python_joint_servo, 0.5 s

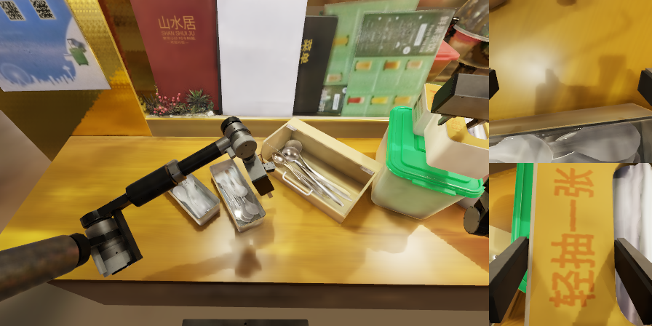R joints 151 -68 -89 -110 2 141 7, 573 -497 372, 45 -30 -84, -40 -91 11, 46. L joints -128 -104 149 -77 -29 87 6, 586 -66 100, 11 -33 -94, -95 -32 1, 79. Torso joints 555. Base. Head 0 50. Camera 146 -1 734, 64 0 -77, 0 -100 0
right.servo_j([2.636, -1.186, -1.557, -1.914, 0.030, 2.465, 0.118])
right.gripper.move(0.046)
left.servo_j([-2.230, -1.819, 2.608, -1.338, -0.506, 1.516, 0.099])
left.gripper.move(0.079)
torso.move(0.555)
base.move(0.000, 0.000, 0.000)
head.move(0.000, 0.868)

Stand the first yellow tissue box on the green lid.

right.servo_j([2.562, -1.187, -1.545, -1.901, 0.030, 2.387, 0.135])
right.gripper.move(0.001)
left.servo_j([-2.210, -1.809, 2.615, -1.297, -0.517, 1.454, 0.167])
left.gripper.move(0.082)
